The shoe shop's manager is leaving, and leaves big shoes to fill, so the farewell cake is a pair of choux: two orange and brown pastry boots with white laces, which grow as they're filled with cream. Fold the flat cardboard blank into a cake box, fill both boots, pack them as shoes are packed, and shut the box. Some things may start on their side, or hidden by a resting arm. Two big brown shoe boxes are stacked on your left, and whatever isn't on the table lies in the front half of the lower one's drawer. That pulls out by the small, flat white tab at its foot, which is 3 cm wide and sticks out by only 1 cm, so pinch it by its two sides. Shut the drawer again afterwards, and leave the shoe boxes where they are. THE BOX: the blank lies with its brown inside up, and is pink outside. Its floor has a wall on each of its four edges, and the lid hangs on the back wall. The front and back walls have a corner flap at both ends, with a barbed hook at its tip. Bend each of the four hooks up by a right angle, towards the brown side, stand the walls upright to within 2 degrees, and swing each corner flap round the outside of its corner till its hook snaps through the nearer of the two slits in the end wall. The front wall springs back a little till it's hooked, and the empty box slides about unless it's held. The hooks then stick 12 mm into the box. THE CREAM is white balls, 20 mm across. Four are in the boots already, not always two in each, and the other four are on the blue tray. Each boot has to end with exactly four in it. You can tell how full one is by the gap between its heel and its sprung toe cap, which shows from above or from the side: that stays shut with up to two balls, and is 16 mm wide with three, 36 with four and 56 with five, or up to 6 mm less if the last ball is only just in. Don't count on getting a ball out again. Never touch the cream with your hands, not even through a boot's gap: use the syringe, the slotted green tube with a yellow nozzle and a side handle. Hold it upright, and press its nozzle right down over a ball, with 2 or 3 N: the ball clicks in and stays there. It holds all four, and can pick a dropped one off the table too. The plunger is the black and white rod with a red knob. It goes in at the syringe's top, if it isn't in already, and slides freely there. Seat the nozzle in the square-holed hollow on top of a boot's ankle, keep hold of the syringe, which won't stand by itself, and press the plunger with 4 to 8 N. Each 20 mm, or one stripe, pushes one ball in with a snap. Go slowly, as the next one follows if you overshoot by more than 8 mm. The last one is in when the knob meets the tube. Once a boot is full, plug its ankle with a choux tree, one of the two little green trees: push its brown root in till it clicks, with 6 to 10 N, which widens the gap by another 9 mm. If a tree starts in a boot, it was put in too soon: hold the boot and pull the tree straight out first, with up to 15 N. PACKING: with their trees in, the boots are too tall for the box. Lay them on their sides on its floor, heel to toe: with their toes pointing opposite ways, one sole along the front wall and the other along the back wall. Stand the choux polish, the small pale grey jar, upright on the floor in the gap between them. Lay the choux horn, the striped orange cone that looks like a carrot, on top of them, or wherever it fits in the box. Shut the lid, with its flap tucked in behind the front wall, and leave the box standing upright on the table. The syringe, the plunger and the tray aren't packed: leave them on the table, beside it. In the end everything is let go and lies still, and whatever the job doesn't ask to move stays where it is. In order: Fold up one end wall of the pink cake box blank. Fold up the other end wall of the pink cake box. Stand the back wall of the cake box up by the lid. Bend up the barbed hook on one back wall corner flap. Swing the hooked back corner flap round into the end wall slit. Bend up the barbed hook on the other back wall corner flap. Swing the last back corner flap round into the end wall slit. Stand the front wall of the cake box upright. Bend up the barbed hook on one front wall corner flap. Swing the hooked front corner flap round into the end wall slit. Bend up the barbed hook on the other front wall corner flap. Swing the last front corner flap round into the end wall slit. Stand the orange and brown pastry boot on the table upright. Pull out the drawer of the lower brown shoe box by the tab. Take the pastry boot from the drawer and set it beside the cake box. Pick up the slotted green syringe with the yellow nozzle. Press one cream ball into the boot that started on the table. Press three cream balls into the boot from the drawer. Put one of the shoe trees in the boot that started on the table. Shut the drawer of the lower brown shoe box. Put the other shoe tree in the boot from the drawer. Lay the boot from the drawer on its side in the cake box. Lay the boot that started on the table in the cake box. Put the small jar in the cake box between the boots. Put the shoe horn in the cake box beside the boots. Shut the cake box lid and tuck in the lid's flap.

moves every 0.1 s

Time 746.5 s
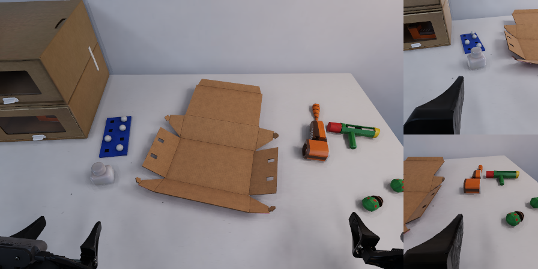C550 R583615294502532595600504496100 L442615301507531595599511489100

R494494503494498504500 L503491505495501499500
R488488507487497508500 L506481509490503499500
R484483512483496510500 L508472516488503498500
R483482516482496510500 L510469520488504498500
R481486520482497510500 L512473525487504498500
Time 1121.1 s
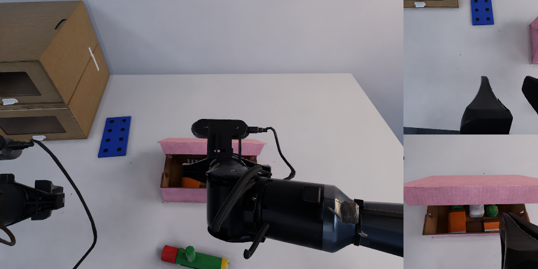C550 R510601319499569572600501500000 L437596307500580559600501499045

R498502500
R499502500
hold
hold
hold
R500500508
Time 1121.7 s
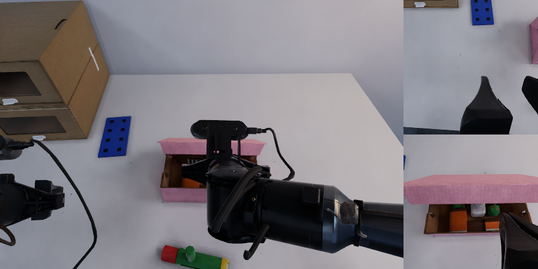C550 R509601319498570572600502501000 L437596307500580559600501499045

R499500517
R498501519
R497503519
R497507514
R498509511
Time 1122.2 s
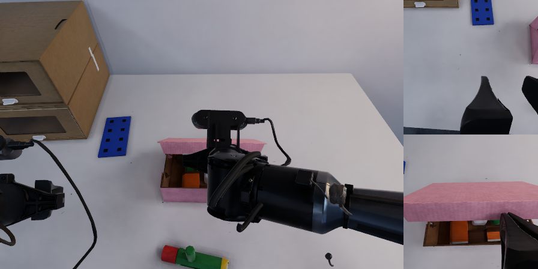C550 R509601324498569572600503501000 L437596307500580559600501499045

R498509509
R498509510
R499507508
R499507506
R499508505
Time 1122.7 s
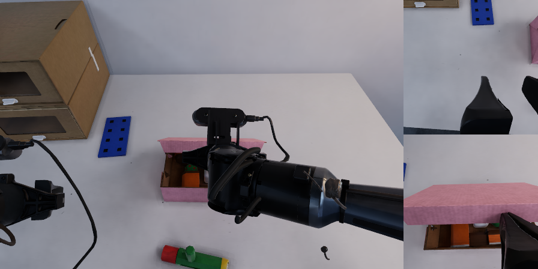C550 R509602326497569572600504501000 L437596307500580559600501499045

R499508504
R499508504
R499508504
R499502497
R499495490
R500491493
R500487498498500499500
R501485502497501499500
R502485504496501500500
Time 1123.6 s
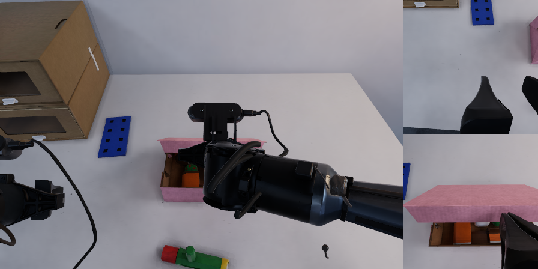C550 R508598326496570572600503502000 L437596307500580559600501499045

R504485507496501499500
R504487508495501499500
R503490507495501499500
R502493505496501499500
R502495504496501499500
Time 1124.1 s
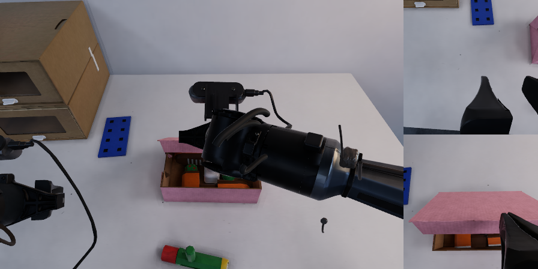C550 R508593329496572569600504502000 L437596307500580559600501499045

R502495504496501499500
R502501507497501499500
R502506508
R501509508
R500507505
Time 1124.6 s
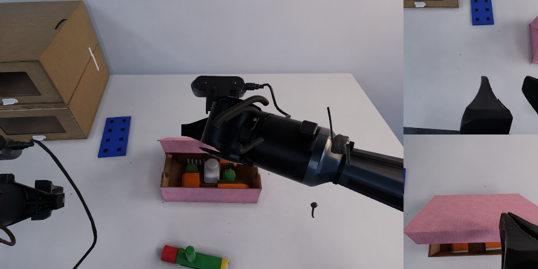C550 R510593332498574568600502500000 L437596307500580559600501499045

R498506504
R498506505
R498507506
R498508506498499500500
R498508505
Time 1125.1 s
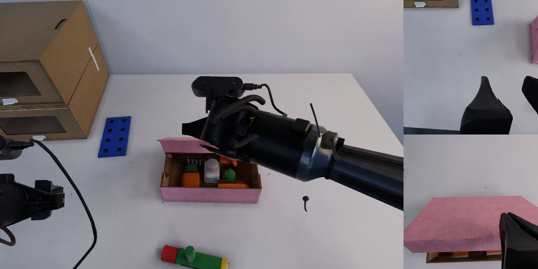C550 R510595335499574567600502500000 L437596307500580559600501499045

R498505503
R498503501
R498501500
R498501500
R498501500
R498501500
R498501500
R498501499
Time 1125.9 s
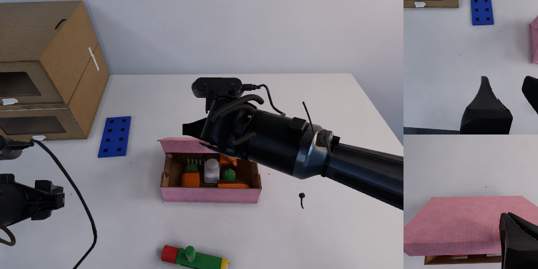C550 R510597336499575567600502500000 L437596307500580559600501499045

hold
hold
hold
R499508496498500501500
R499517493497500501500
R500526490496500500500
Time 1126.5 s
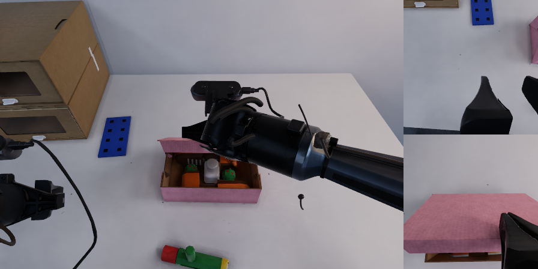C550 R509599335498576565600502501000 L437596307500580559600501499045

R501530488495500500500
R500531489494500500500
R501534491493501500500
R501533493492501500500
R501534494492501499500
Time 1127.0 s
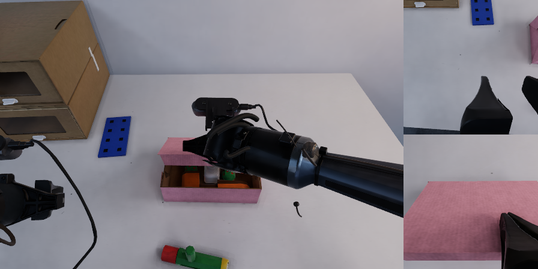C550 R508608333495579561600504502000 L437596307500580559600501499045

R502532496492501498500
R503530497493501498500
R503529498493501498500
R504529499492501498500
R504530499492500498500
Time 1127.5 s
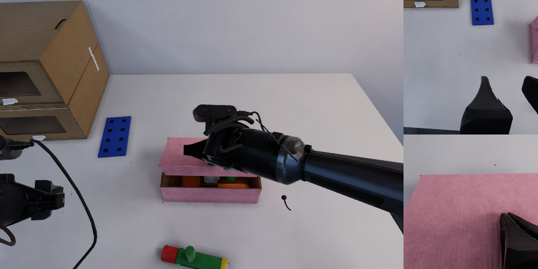C550 R508615335495582556600505501000 L437596307500580559600501499045

R504530500492500498500
R504524498493500497500
R504523498494501497500
R504522499495501497500
R504523500495501497500
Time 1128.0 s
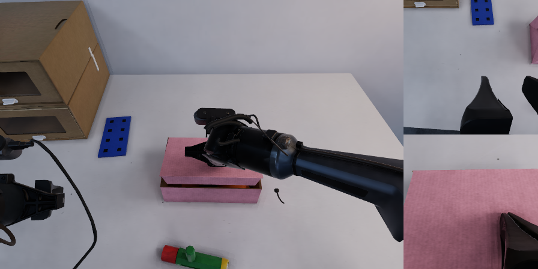C550 R508620336495585553600506501000 L437596307500580559600501499045

R504520499495501497500
R504519499496501497500
R504519500496501498500
R504521501496501498500
R504520501496501497500
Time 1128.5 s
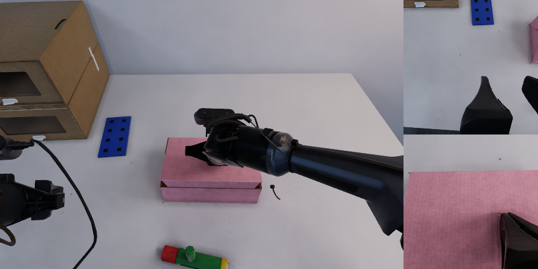C550 R508621338494585552600506501000 L437596307500580559600501499045

R504519499496501497500
R505519497496501497500
R505519495496501497500
R505519495496501497500
R505519494496501497500
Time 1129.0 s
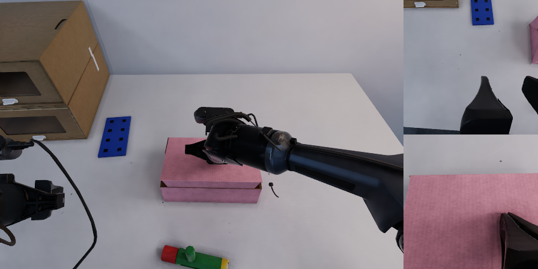C550 R508622339494585553600507501000 L437596307500580559600501499045

R505519494496501497500
R505519494495501496500
R505519494495501496500
R506519493496501496500
R506519493496501496500
R506519493495501497500
R506519493495501496500
R506519493495501496500
R506519493496501496500
R506519493496501496500
R506519493496501496500
R506519493495501497500
R500500500500500500500
hold
R501503499
R501502499
hold
R500501500
R500500500
hold
